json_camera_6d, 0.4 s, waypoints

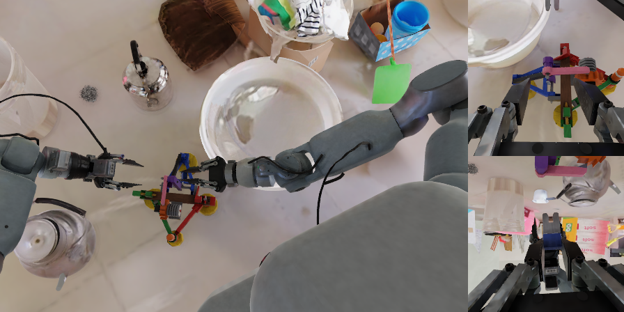R -136 54 895, -95 7 32, 0 98 -22, 20. L -266 54 935, 74 16 65, -5 98 -19, 51. Camera 1198, 0 -31 -95
{"right": {"position": [-0.136, 0.054, 0.895], "rotation": [0.323, 0.206, 0.924, -0.004, 0.976, -0.216], "gripper": 0.020}, "left": {"position": [-0.266, 0.054, 0.935], "rotation": [0.672, -0.111, -0.733, -0.047, 0.980, -0.192], "gripper": 0.051}}

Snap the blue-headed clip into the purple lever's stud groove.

{"right": {"position": [-0.151, 0.051, 0.898], "rotation": [0.395, 0.224, 0.891, -0.016, 0.971, -0.237], "gripper": 0.000}, "left": {"position": [-0.284, 0.058, 0.956], "rotation": [0.709, -0.105, -0.697, -0.056, 0.978, -0.203], "gripper": 0.052}}
